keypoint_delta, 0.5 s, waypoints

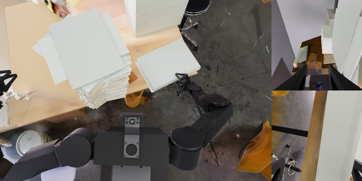R 302 1227 474, -63 37 68, -27 -93 25, 98. L -487 658 271, 85 0 53, 0 100 0, 34. Camera 1223, 0 95 30, 100 0 0

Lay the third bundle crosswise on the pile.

R528509441502507490498520497 L500500500500505501500496500
